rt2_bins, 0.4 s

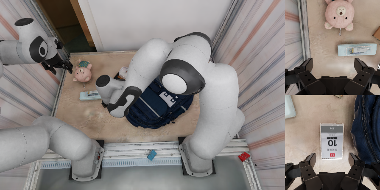R 247 156 33, 1 -1 -100, -16 -99 1, 68. L 401 434 236, 0 0 -100, 0 -100 0, 85. Camera -163 -24 951, 48 1 -88, -3 -100 -2

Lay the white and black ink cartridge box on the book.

0 128 128 124 128 128 128 51 127 128 127 128 128 128 0
